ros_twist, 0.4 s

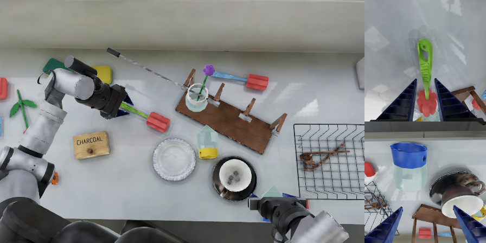R 325 -231 120, 24 12 -96, -45 89 0, 93. L 396 326 30, 23 -31 -92, 97 0 24, 34. Camera 196 3 1002, 24 12 -96, 45 -89 0

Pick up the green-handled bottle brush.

right_twist: {linear: {x: -0.037, y: -0.110, z: -0.047}, angular: {x: 0.00, y: 0.01, z: -0.32}}
right_gripper: {position: 0.094}
left_twist: {linear: {x: 0.004, y: -0.005, z: -0.021}, angular: {x: -0.01, y: -0.01, z: 0.01}}
left_gripper: {position: 0.000}
